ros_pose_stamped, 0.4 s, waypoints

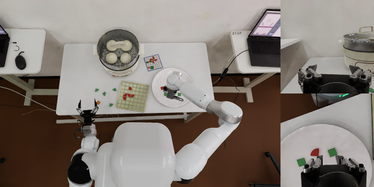R 478 -228 53, 8 -2 -100, 30 95 0, 37. L 380 319 194, 97 15 -18, 14 -99 -8, 90. Camera 49 -21 1396, 30 0 -95, 2 -100 1
right_pose: {position: {x: 0.4779, y: -0.2285, z: 0.0530}, orientation: {x: 0.151, y: 0.988, z: -0.005, w: 0.039}}
right_gripper: {position: 0.0369}
left_pose: {position: {x: 0.3798, y: 0.3190, z: 0.1935}, orientation: {x: -0.767, y: -0.025, z: -0.637, w: 0.076}}
left_gripper: {position: 0.0902}

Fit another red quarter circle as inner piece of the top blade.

right_pose: {position: {x: 0.4708, y: -0.2692, z: 0.0313}, orientation: {x: 0.160, y: 0.986, z: -0.006, w: 0.037}}
